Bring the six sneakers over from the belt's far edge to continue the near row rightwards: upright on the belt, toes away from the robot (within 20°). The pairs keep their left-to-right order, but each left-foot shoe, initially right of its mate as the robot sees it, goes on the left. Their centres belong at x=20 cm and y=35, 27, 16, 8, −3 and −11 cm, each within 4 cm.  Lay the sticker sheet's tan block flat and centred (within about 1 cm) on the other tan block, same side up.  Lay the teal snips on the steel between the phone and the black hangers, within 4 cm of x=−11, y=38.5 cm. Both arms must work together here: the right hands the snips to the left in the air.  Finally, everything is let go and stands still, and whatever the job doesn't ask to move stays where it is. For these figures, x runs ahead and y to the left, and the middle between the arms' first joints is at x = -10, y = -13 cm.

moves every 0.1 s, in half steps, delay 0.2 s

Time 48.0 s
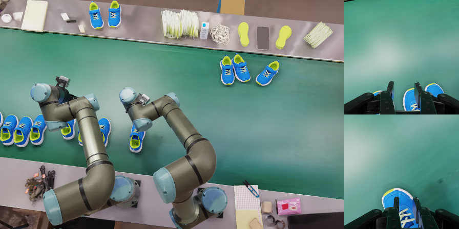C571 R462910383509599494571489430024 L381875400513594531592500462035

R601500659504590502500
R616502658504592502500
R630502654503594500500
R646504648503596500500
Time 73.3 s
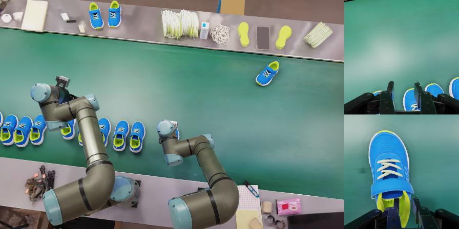C571 R503922347513599496597486479024 L381875400513594531592500462035

R497468502
R494466502
R495470504
R496480501
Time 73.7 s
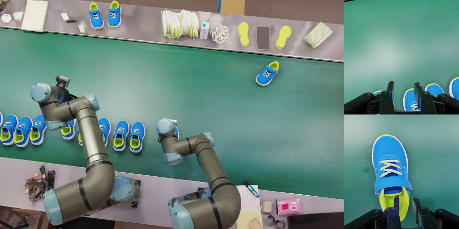C571 R502916347513599496597486479024 L381875400513594531592500462035

R498492501
hold
hold
hold
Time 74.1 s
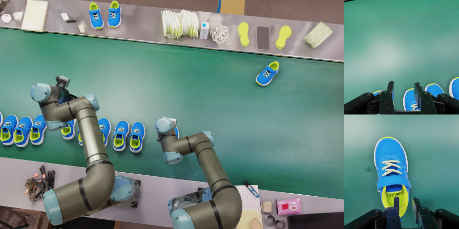C571 R502914348513599496597486479024 L381875400513594531592500462035

R500498503
R500496510500506500500
R502492522500512500500
R504490535503520500500
R507488545503526500500
R509486554503532500500
R510482565503538500500
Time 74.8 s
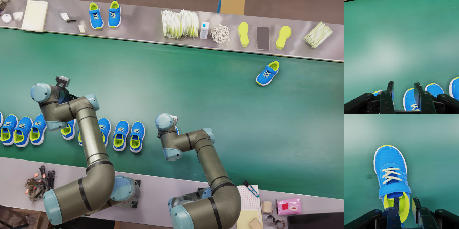C571 R502912353513599496594487469024 L381875400513594531592500462035

R515480575504544502500
R521480585506550501500
R527480593506554501500
R532480599504558499500
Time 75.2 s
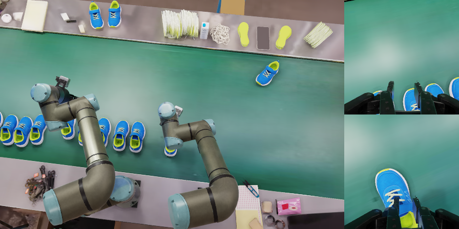C571 R505908366511599495582489445024 L381875400513594531592500462035

R540478606506562501500
R546480611506566501500
R554480615506568501500
R561484617504572502500
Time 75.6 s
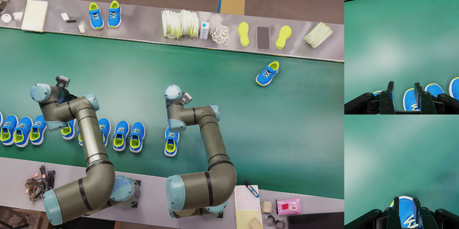C571 R512904385509600495556491417024 L381875400513594531592500462035

R571484620504574502500
R579488621506578501500
R588490619504578499500
R595494616503580500500
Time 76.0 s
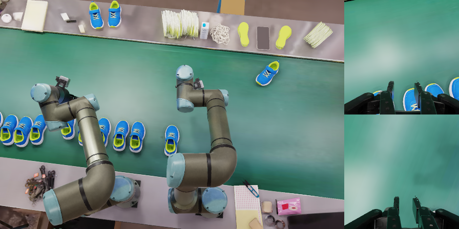C571 R522902404506600495518494402024 L381875400513594531592500462035

R604496614504580502500
R612498611504582502500
R620502605504582502500
R626504600503584500500
